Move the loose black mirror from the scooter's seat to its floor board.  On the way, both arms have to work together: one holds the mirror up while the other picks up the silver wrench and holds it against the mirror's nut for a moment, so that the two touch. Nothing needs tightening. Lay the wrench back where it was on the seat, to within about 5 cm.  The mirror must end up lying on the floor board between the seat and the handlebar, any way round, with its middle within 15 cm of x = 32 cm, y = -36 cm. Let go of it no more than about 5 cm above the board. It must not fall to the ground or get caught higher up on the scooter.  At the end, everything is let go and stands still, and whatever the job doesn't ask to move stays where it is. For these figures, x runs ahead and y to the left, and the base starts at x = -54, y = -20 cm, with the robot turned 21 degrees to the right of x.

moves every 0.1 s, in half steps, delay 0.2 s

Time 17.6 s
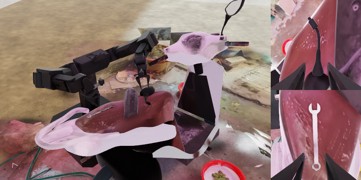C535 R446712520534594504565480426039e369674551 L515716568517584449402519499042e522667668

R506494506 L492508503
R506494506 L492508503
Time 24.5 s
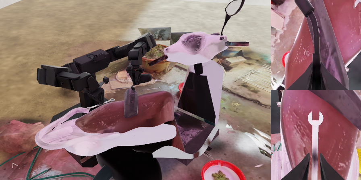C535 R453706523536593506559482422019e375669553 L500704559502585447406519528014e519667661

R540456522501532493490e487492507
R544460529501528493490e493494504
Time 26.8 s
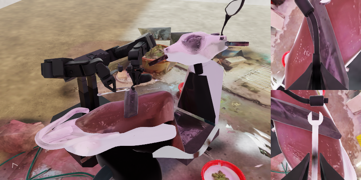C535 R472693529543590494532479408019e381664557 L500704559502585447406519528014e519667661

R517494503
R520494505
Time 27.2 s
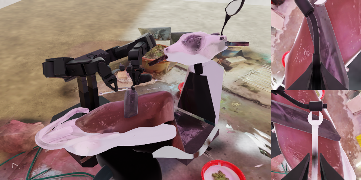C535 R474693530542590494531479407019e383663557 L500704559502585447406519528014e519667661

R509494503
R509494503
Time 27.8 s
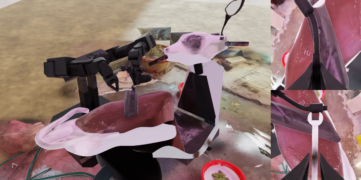C535 R475693530542590494531479407019e384663557 L500704559502585447406519527014e519667661

R504494504
R503496503
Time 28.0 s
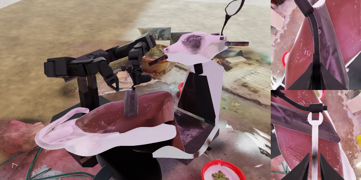C535 R475693530543590494531479407019e384663557 L501704559502585447406519527014e519667661

R503496503
R503496503
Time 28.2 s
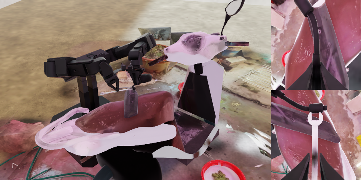C535 R475693530543590494531479407019e384663557 L501704559502585447406519527014e519667661

R503496503
R500496503
hold
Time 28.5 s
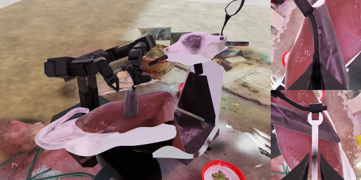C535 R475693530543590494531479407019e384663557 L501704559502585447406519527014e519667661

hold
R472498492 L486500517
R442498483 L477500536
R420516473500490503490 L446500567501502501490
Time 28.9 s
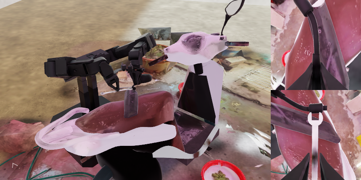C535 R475693530542590494532479407019e384663557 L500704560503585447405519526014e519667662

R410532466499484504490 L431494586503500503490
R426556467497478509490 L434490597503500503490
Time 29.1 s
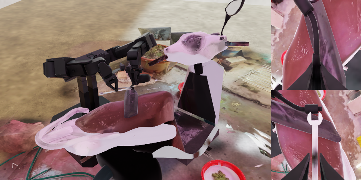C535 R470693529543590496536479409019e380664556 L495706565501586449406518528014e520666664

R439572471497472511490 L442494597501498504490
R446584470497474514490 L459508605501498504490e528506563
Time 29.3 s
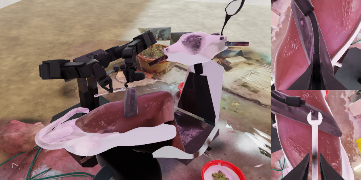C535 R463695527543590499544478413019e377667554 L486705574499587450406516529014e520664669

R443578464496476513490 L471516611503500503490e535518567
R444572463497482509490e486526483 L491526613
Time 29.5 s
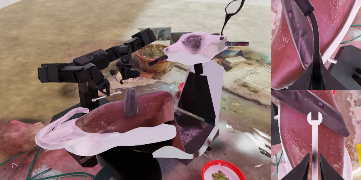C535 R460704527538592504557480420019e376670552 L480706584498587451405514529014e521663675

R451574464497486509490e484528485 L505536613504500504490
R460576470497496509490 L515540611504500504490
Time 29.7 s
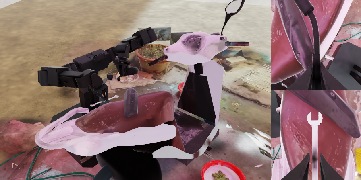C535 R457709526537593507565479427019e376673551 L478709595497588452406513530014e525665681

R471576475500504506490 L519538607503498503490e545554585
R477554489 L525550604503498503490e544564584
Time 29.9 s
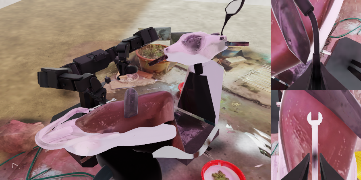C535 R454717522534594506567480429019e375677548 L478714609496589455406511532014e529668691

R482536499 L527564596
R484522499 L541572587503494503490
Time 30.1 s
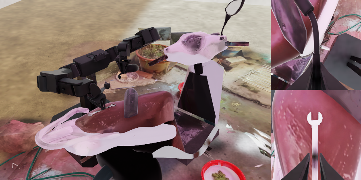C535 R453721521534594507567481428019e374679547 L479718617494590456406510534014e532672697

R480518495 L548578580503494503490
R477514492499502504521e489496503 L554590568503492503490
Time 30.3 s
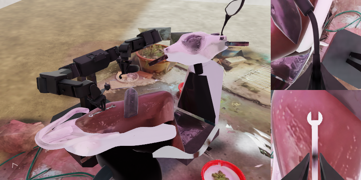C535 R454721522534594507567481429019e374680547 L481724625494589456407511534014e535679705

R477512492499502504521e487494504 L558596564504488501490
R474514489496504507519 L555596561506490503490
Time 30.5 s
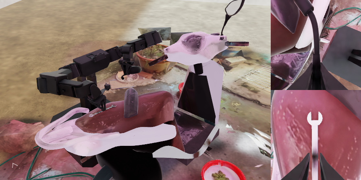C535 R454722523536593509567481429020e374680547 L486732632494589455407511534014e537685714

R479510491497502506500 L555596558504490504490
R467484488497502506500 L561598558504486504490
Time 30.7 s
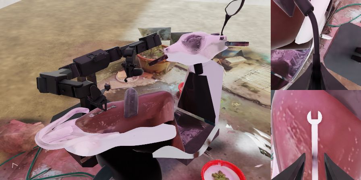C535 R454722523535593508567481428038e374680547 L490741637495589456407512534014e537692722

R457454487497502506500 L558600561506486503490
R455426490491506497500 L558598561506486503490
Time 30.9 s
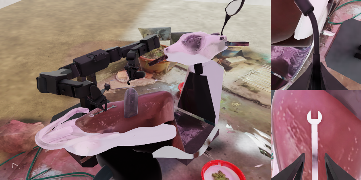C535 R452722523533594509568483429038e373678548 L495750642497589455407513533014e536699731

R449424487486510495500 L558598561506486506490
R438436507483510489500 L567600554507482504490e465544571
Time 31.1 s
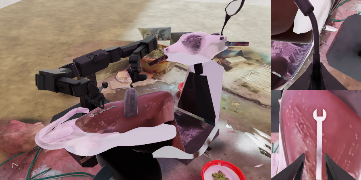C535 R449714522534594507567480429038e371674550 L499759648497589455407514533014e534704739

R427448518478512482500 L583602549507476501490
R423456531478510479500 L586600541504474501490
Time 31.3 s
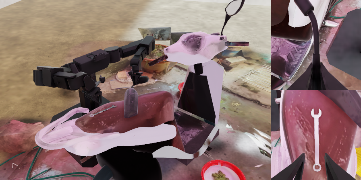C535 R445706522538593499563473427038e364672553 L503769653497590456406512532014e531709746

R430448541476506479500 L594598538504470499490
R459470530483500489500 L595606537508466500490
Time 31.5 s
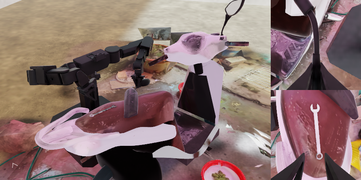C535 R438701524545589491556464426038e354674555 L509777656499589455405513528014e529711749

R482494519493498499500 L597608535510464498490
R493510502 L602604524510464496490
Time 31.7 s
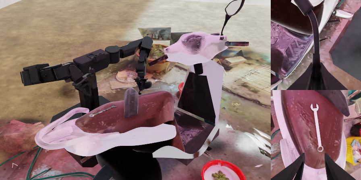C535 R433696527551585484553455428038e346676557 L515786658501589455403512520014e529712750

R494512500 L599602512508464497490
R494512500 L598600500507462496490
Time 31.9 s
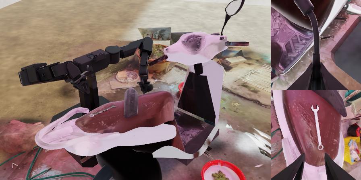C535 R433696527550585484553455428038e345676558 L524795659507590456401512509014e531714747

R494510500 L600600500510460496490
R496508499 L599598495508460497490
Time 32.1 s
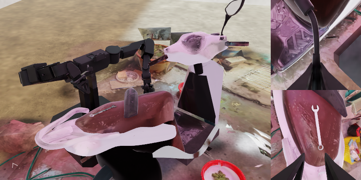C535 R433696527550585484553455428038e345676558 L532803658513589457401513497014e534717742

R497506497 L602594493507458496490e530556434
R497504497 L603588485507458496490e524562435
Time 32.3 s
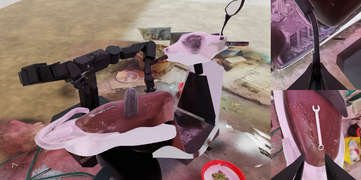C535 R433696528550585484554455429038e345676558 L540811656518590460402512485014e538720735

L604580473504456496490
Re497492506 L607566456501456493490
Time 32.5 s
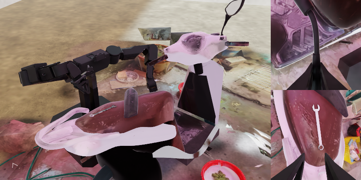C535 R433696528549585483554455429038e345676558 L547821655521591465405511472014e540726728

Re497492506 L602558449500456494490
R497496500 L597554446499458496490
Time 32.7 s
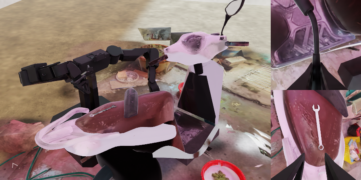C535 R433697527549586484554455428038e345676558 L555827649527591468410512458014e542731720

R500492503 L597548443497458497490
R501494504 L597538437496456499490e496562421
